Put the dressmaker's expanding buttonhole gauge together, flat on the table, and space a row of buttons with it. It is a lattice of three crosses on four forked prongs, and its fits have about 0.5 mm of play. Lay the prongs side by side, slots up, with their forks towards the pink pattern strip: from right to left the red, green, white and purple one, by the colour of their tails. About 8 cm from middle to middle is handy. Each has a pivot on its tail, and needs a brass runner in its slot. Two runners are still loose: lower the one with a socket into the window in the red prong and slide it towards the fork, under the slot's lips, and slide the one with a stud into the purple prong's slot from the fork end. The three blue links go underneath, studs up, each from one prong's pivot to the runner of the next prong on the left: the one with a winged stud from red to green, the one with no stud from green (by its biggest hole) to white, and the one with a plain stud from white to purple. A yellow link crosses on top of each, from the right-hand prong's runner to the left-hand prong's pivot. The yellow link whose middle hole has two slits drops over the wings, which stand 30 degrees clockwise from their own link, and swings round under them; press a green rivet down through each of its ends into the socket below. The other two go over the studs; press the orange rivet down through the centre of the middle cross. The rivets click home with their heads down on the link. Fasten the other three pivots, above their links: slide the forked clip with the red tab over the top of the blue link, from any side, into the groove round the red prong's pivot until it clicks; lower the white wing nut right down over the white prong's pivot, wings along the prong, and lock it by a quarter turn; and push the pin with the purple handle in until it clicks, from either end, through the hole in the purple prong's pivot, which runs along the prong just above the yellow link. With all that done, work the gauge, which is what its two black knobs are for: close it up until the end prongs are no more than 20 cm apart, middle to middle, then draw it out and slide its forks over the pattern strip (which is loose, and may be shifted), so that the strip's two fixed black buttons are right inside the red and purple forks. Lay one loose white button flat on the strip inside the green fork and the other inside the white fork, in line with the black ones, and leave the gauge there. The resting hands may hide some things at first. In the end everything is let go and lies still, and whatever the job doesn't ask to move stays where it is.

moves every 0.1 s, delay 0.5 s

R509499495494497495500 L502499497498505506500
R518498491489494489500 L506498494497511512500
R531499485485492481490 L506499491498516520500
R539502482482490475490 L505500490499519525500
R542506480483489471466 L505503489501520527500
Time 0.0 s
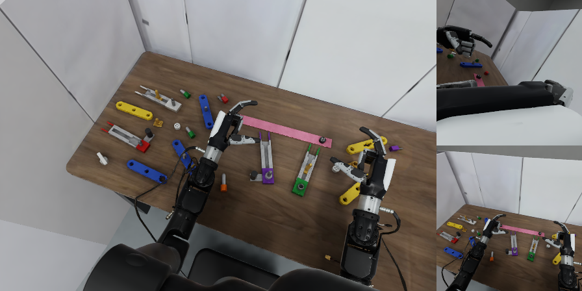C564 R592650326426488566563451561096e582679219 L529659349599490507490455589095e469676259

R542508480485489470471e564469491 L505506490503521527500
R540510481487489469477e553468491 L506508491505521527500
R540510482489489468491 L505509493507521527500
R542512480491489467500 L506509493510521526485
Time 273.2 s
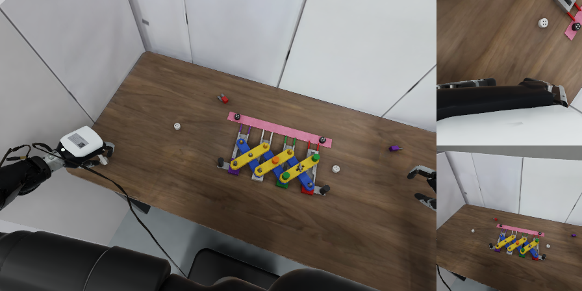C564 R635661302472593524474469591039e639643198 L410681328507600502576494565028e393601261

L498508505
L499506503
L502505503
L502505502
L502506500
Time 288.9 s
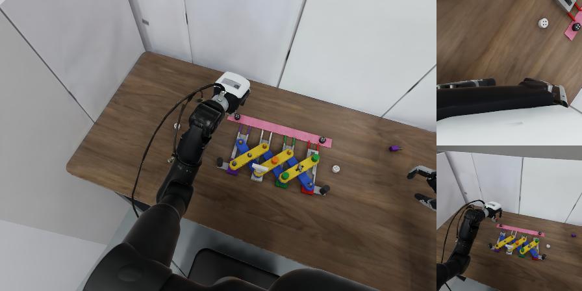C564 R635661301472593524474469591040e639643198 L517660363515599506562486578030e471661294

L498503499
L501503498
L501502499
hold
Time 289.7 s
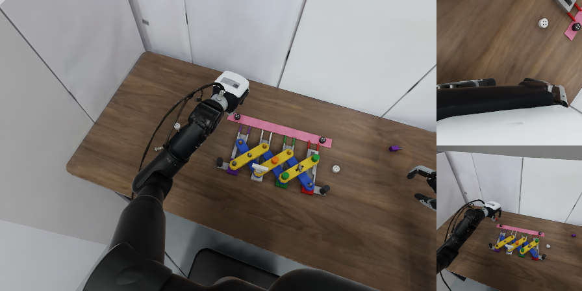C564 R635661301472593524474469591040e639643198 L516660364514599507561486578030e458654299

hold
L493502515499504500500
L486504529498507500500
L474524542498506501500
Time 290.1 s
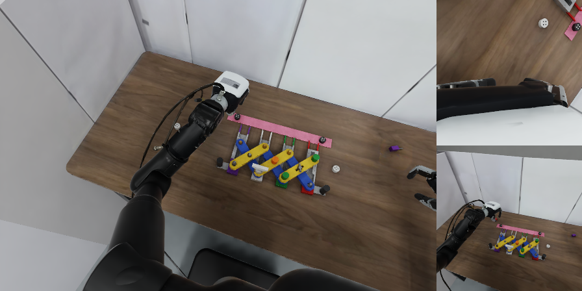C564 R635661301472593524474469591040e639643198 L516660364514599507561486578030e457654300

L472542546498506501500
L472554545496507501500
L472555544495508502500
L475535537496506502500
L481515533497505501500
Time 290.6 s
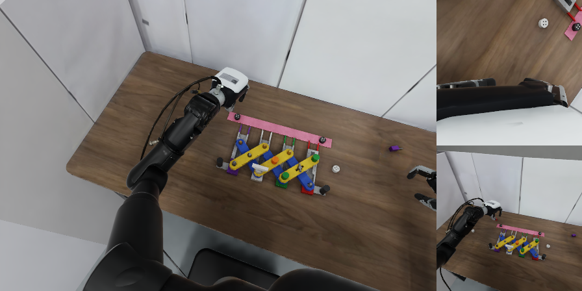C564 R635661301472593524474469591040e639643198 L515661370517599504567486573030e455651302

L490504521
L497501510
L501504501e497492504
L501507498e495494503
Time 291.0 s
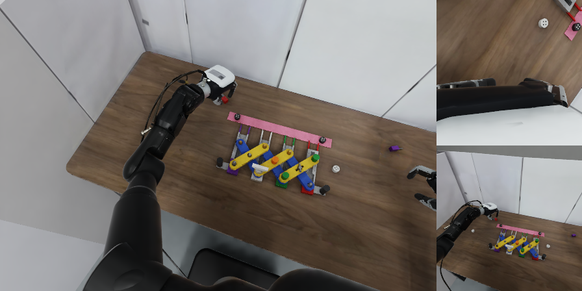C564 R635661301472593524474469591040e639643198 L507680387516599500575488566030e455645307

L497507499
L496503501
hold
hold
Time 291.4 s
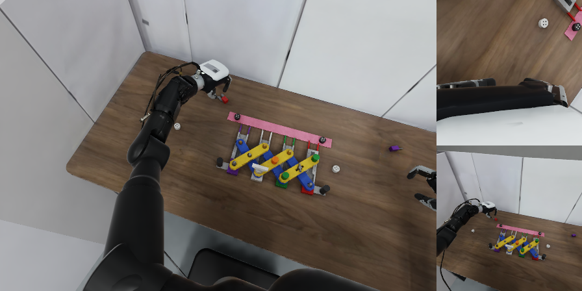C564 R635661301472593524474469591040e639643198 L503682394516599498576489564030e458638313

hold
hold
hold
L508505500500501499500
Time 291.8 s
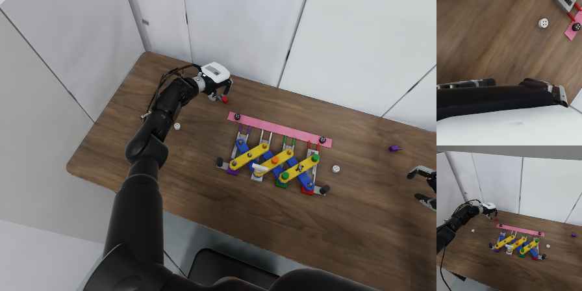C564 R635661301472593524474469591040e639643198 L504684394515599497577490562030e457636314

L515509501
L516508500500502500500
L516509499
L511509500
L506508499
L505508498
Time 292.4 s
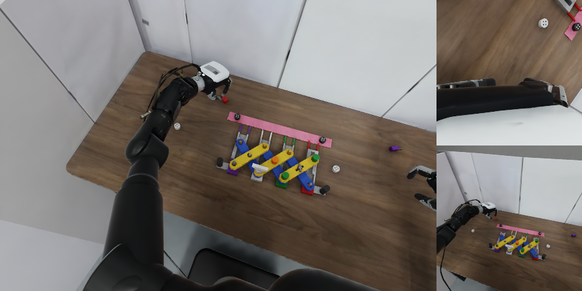C564 R635661301472593524474469591040e639643198 L504684395516599498576489564030e458636314

L503508498e504495504
L503507498e503494503
L500508499500502503500
L499508501
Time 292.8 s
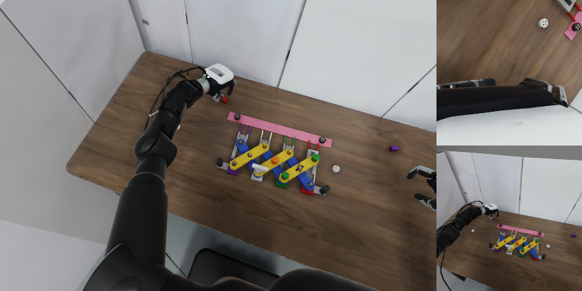C564 R635661301472593524474469591040e639643198 L507688395516599498577489563030e463635315

L501506500
L504506497
L505505497
L503503498
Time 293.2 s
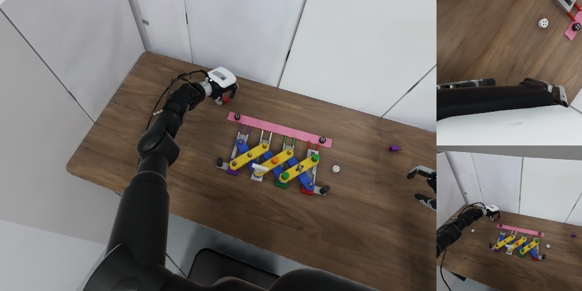C564 R635661301472593524474469591040e639643198 L509690394516599497578489561030e465634316

L503502498
L503501499500501500466
L503501499500501500466
L503501498499501500489
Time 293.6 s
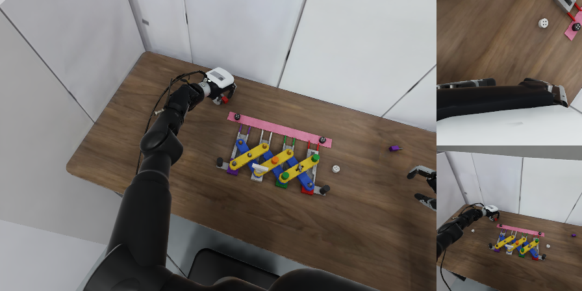C564 R635661301472593524474469591040e639643198 L508692395515599498577489562030e467633317

L502501498499500500491
L501501499500500500491
L500501499500500500491
L499500500
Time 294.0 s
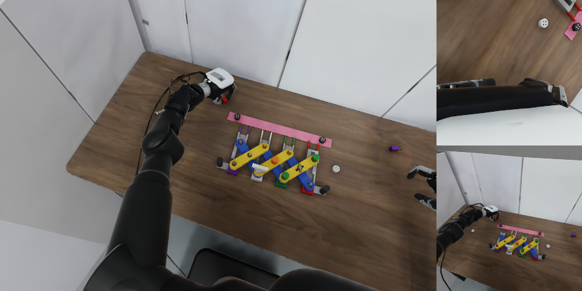C564 R635661301472593524474469591040e639643198 L508693395515599498577489562014e468633317

hold
hold
hold
hold
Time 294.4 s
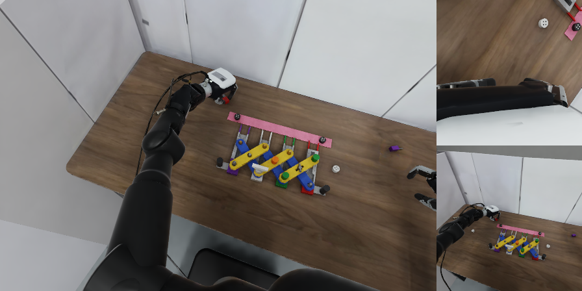C564 R635661301472593524474469591040e639643198 L509692395515599498578489561015e467633317

L499486499
L498472498
L506458486501505500491
L512454474501510500491
L525464460501516500491
L529477452501518500491e474498493
L532490447501519500491e481499494
L533499445501520502491
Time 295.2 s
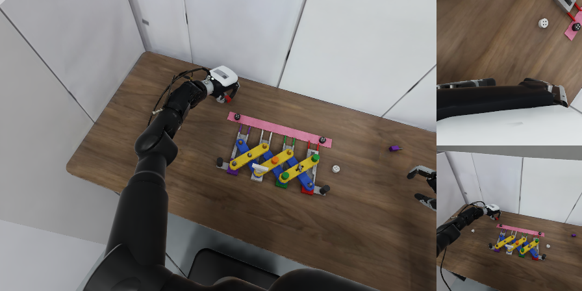C564 R635661301472593524474469591040e639643198 L511686393515599496579490560015e462634316

L535502445500520501491
L538502443499520500491
L539501444499520500491
L542499443500521500491e510498505
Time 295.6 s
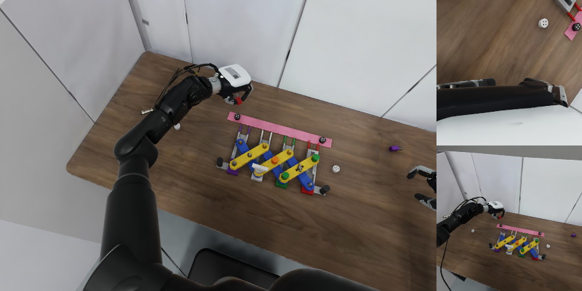C564 R635661301472593524474469591040e639643198 L521673377516599494590488543015e451634313

L542499443500521499491e513496507
L540499444501521500491
L541496446501521499491
L542497444500521499491
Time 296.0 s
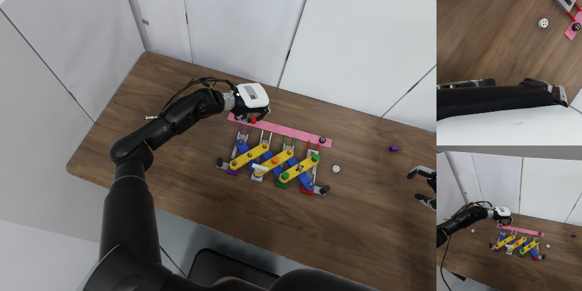C564 R635661301472593524474469591040e639643198 L531672360513599493597489523015e449635312

L541498443500521500491e531495510
L541499443500522500491e535492511
L540505446501521500491
L540511448501520500491
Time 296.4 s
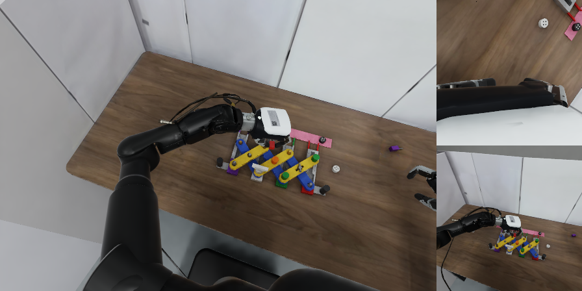C564 R635661301472593524474469591040e639643198 L544674338510599488599490496015e453636313

L528521462500514500491e532501501
L517527477499508500491e520500500
L505522495
L500513503
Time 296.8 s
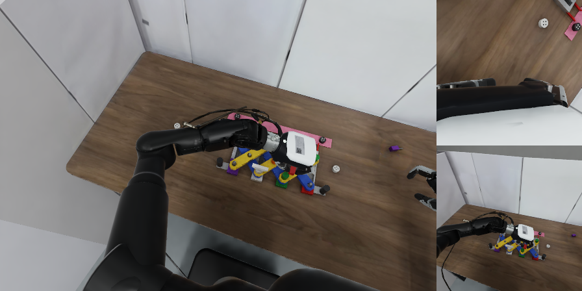C564 R635661301472593524474469591040e639643198 L558674317506599486595490470015e464635315

L500506502e501489506
L500505501e502487507
L499504502
L499501505
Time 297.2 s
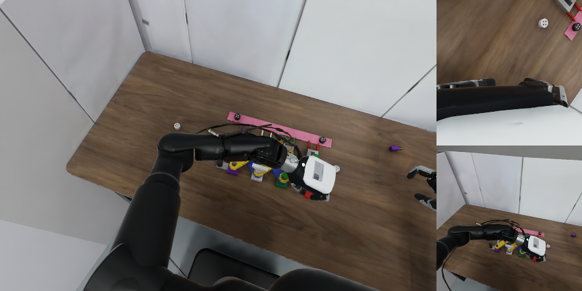C564 R635661301472593524474469591040e639643198 L569681301504599484587489452015e476636315

L500500504
L500500503
L500500502
L500499502
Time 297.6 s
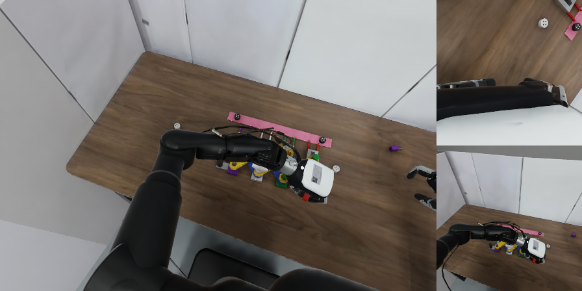C564 R635661301472593524474469591040e639643198 L569684300503599484586489450015e477634316

L500499502
hold
hold
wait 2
L502502499501498500491
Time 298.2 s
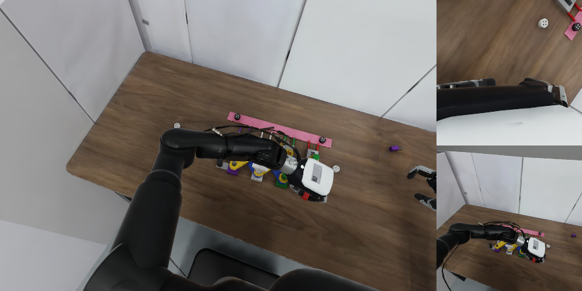C564 R635661301472593524474469591040e639643198 L569684301503599485586489450015e478634317

L504503497
L503504496
L501506499500500500491e504493503
L501505499e503493504
L499504499
hold
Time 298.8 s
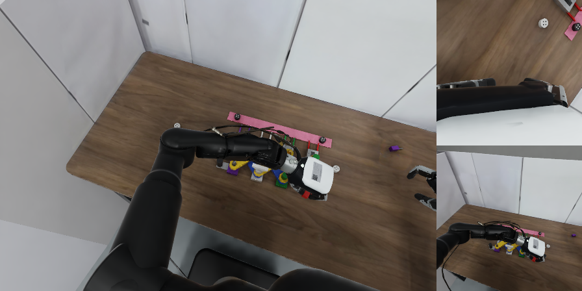C564 R635661301472593524474469591040e639643198 L569684302504599485587489453015e478633317

hold
hold
L499501499
L498502500500499500491
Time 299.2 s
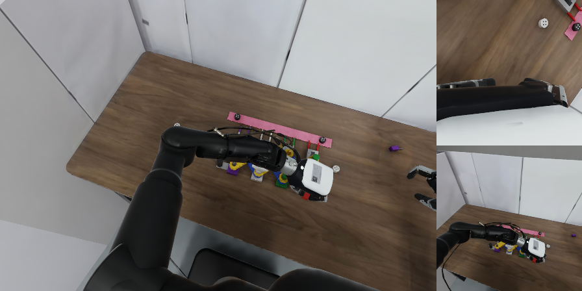C564 R635661301472593524474469591040e639643198 L570686301504599485588489453015e478632317

L500502502
L502502503e505492504
L503501504e507488505
L502502507
L503501509
L503501507
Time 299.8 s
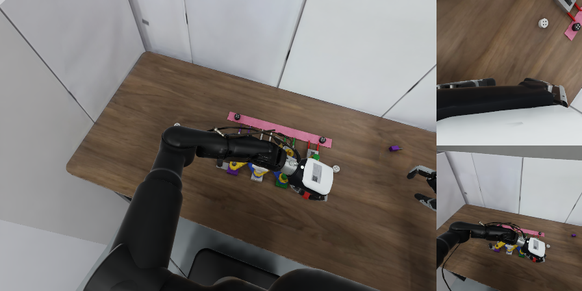C564 R635661301472593524474469591040e639643198 L570686302505599486588489454015e478632317

L501503504500496501491
L500504503500492502491e499499501
L501502504500502501491e507490504
L500500506501514500491
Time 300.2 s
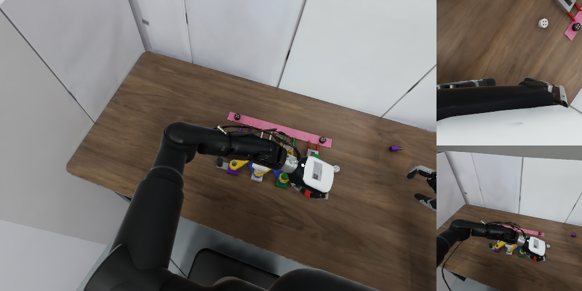C564 R635661301472593524474469591040e639643198 L571686304505599486588489454015e480629318

L500501509502507501491
L502501508502495501491
L501501506501493501491e500494502
L499501504e502491503
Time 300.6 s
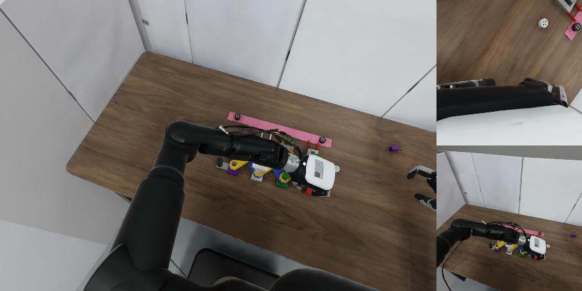C564 R635661301472593524474469591040e639643198 L572686304506599485590488458015e481629319

L497502504
L498501504
L499501504
L499501504
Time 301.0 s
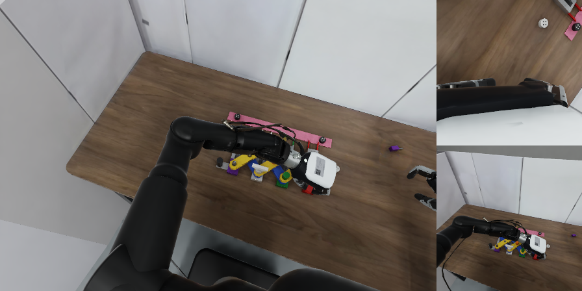C564 R635661301472593524474469591040e639643198 L573686306505599485588489453015e484626320

L499501504
L499501503
L499501503
L499500503
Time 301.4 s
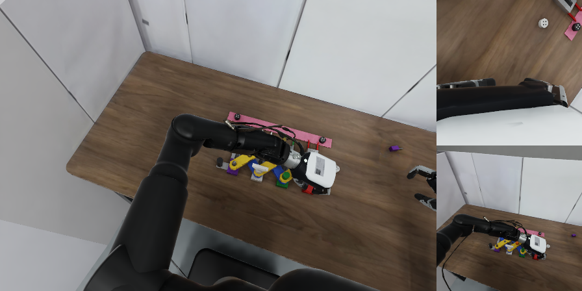C564 R635661301472593524474469591040e639643198 L573686306505599485588489454015e484624320

L499500503
L499501502
L499500502
L499500502
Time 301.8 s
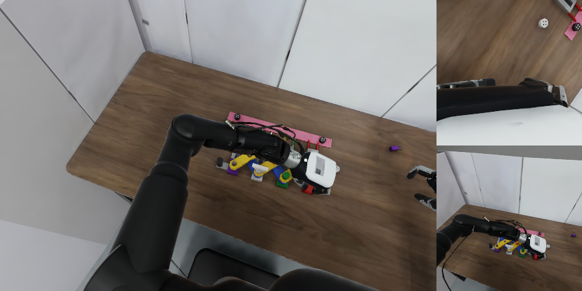C564 R635661301472593524474469591040e639643198 L573686306504599484588489454015e484624320

L499501502
L499500502
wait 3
L500501498501499500528
L500502495500500500528
L500502494499501500518
L502500489498502499506
L503500489
L502499489498502499500e504497501
L502499490e504497501
L501500490
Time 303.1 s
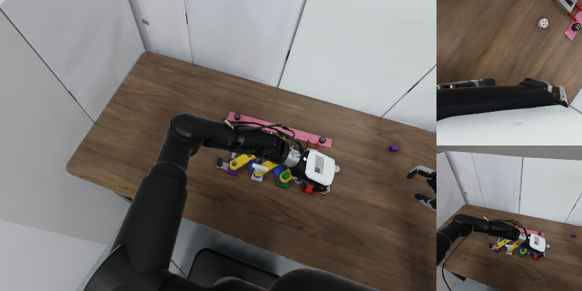C564 R635661301472593524474469591040e639643198 L572686308504599487589491456028e484624320

L502500491
L502499494
L501499497
L501499497
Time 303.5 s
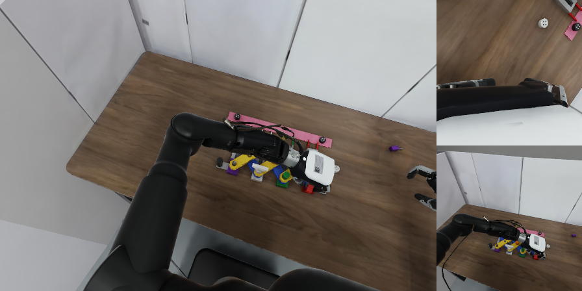C564 R635661301472593524474469591040e639643198 L572686308505599487589490456029e484623320

L501499498
hold
hold
hold
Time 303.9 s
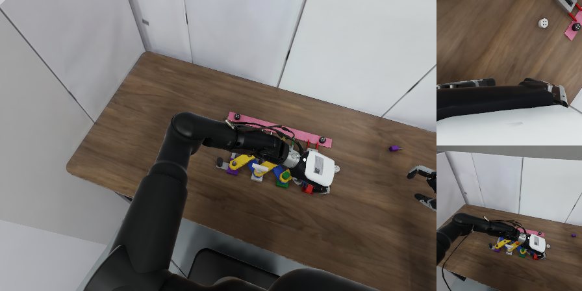C564 R635661301472593524474469591040e639643198 L572686308504599487589490455029e484623321

hold
R506500513497502500500 L500497500
R513500527494503499500 L499494500500500501500
R519511542493505498492 L498479501
R521522551493506497492e502496556 L497464503
R519533553491506498490e498495560 L478458516501493498509
R520533554491506498493 L457461526500487497509
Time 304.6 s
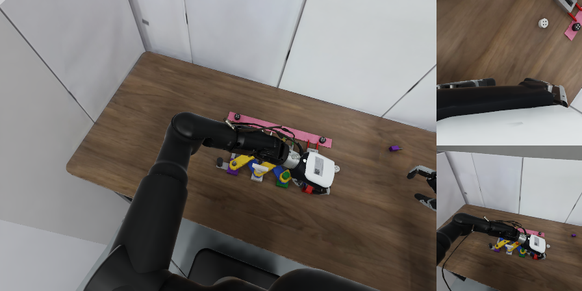C564 R635662302472593523474470592041e639643200 L572686307504599486589490455030e484622321

R521529556492506498500 L438477535499483497509
R519527556492505498500 L431490538498481498507
R515514549493504499500 L428497537497480497506
R511500541494504500500e487471558 L428497536498479497500
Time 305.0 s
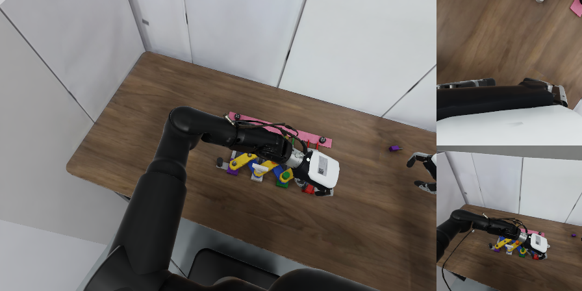C564 R644669315476596514480481596037e641642215 L571678304504599484589489455031e481618322

R506496526498503500500e494477534 L428497536498479497500
R504497513 L428497534498480497500e436497468
R501503503 L427498535498480497500e441497465
R501508499 L426498535498479497500
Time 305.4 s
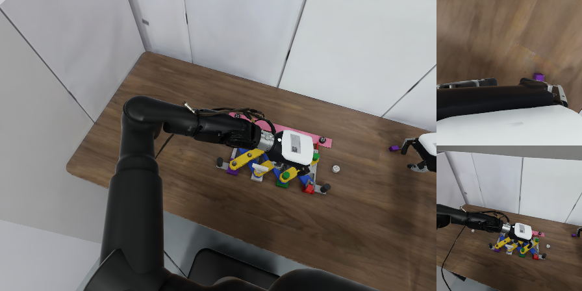C564 R654683333479598503487494599032e638639238 L552668316512598483595484473037e458612323

R498505501 L426499534499479497500
R497503501 L426498534500479498500
R498501501 L426498533499480498500
R498501501e503493501 L426498533499480497500
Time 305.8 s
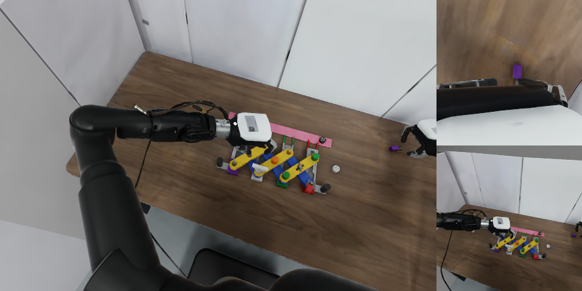C564 R656682342480598501490497599032e635633251 L528666330522596485598478499037e435610315

R498501501e503493501 L426497533500480497500
R501502499498499498500 L426498532501481498500
R502497501 L439500525501484499500
R500497501 L452502519500487499500e490501486
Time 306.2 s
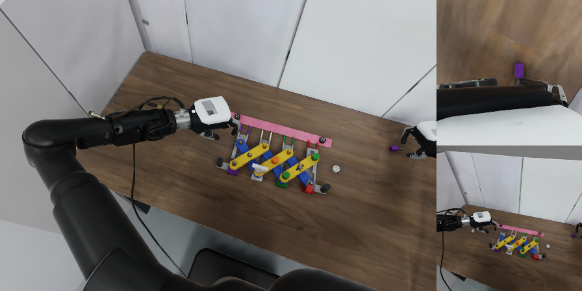C564 R657683342480598501491497600031e635633251 L504664343531594489593472524037e418606304

L474502509500494500500e494503491
L489502503
L496502500
L498501499
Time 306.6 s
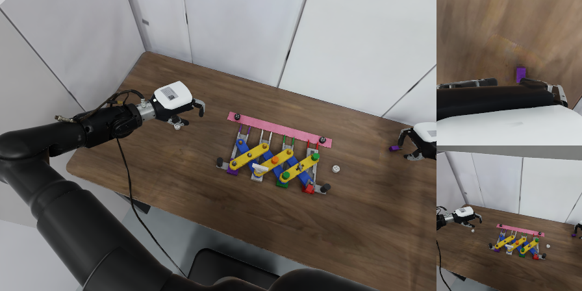C564 R656685341480598500490498599031e635632251 L479662356538592498583467545037e410603296

L498501499
hold
hold
hold
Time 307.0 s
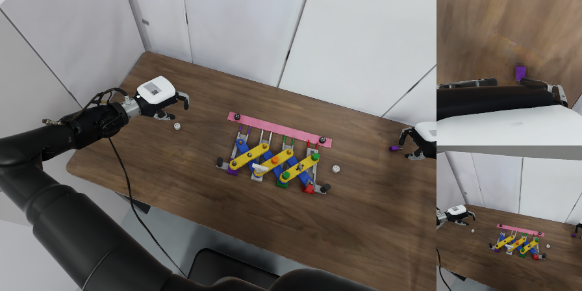C564 R656684341480598500490498599031e636632251 L471662361539592502578466552037e408603294

R494505507
R489508512500501500500
R488508511
R488509509
R492509507
R495507504
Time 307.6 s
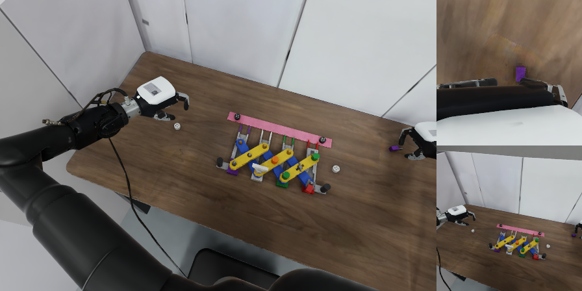C564 R656684342479598500490498599031e635632252 L471662360539592501578466552037e408603293

R495508502
R497509501
R498509500
R496509500
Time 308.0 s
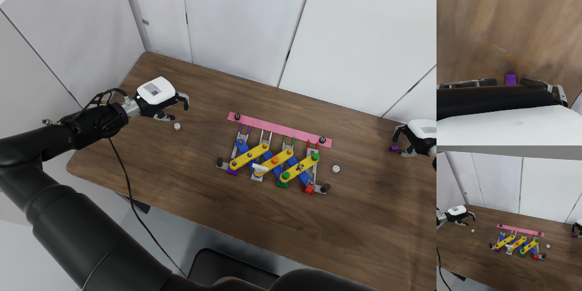C564 R653687345479598500491498600031e633632255 L471663360539592501578466552038e408603293

R496508501e498498504
R496507501e498497504
R499507499
R499506500
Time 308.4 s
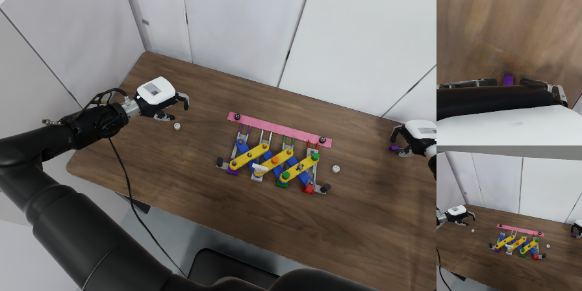C564 R653689346479598501492498600031e631633257 L471663360539592501578466552038e408603293

R497504501
R496502501
R496501501500499500472
R496501501500499500472
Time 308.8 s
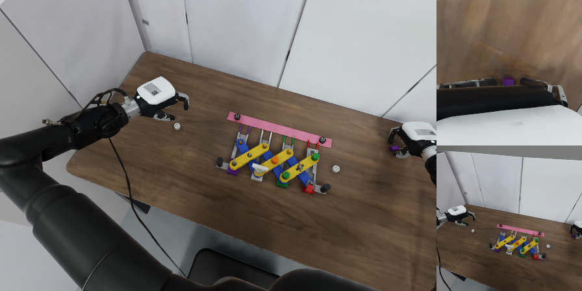C564 R652691346479598500492498600031e630633258 L471663360539592501578466552038e408603293

R497502500500500500492
R498502500500500500492
R499501500500500500492
hold
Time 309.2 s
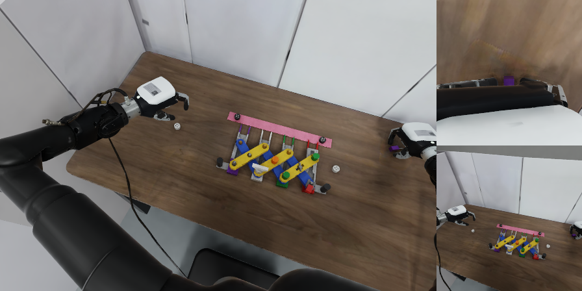C564 R653692346480598500492498600031e629633259 L471663360539592501578466552038e408603293

hold
hold
hold
R500483499
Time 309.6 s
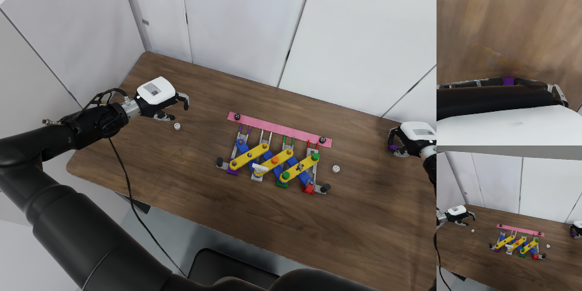C564 R652692347480598501491498600013e630633259 L471663360539592501578466552038e408603293

R499466499
R485449496502496501492
R472441493502492501492
R451452488502487500492
R439466484501484500492
R431483480500482500492
R430492479500482500492
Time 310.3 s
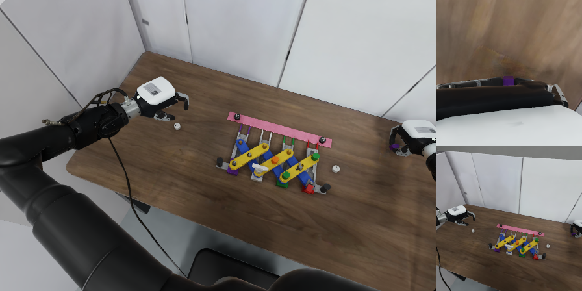C564 R650686346480598499491500600013e633631255 L471663360539592501578466552038e408603293

R430498479499483500492
R430501479499483500492
R429501480500483500492
R427502480500482500492
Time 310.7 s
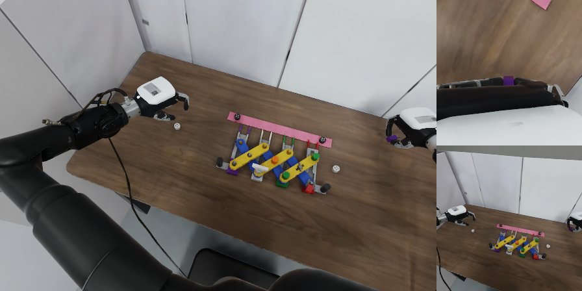C564 R636669343480598498479497598013e640627247 L471663360539592501578466552038e408603293

R428502479499482500492
R429501479499482500492
R429500480500483500492
R428498482501483501492
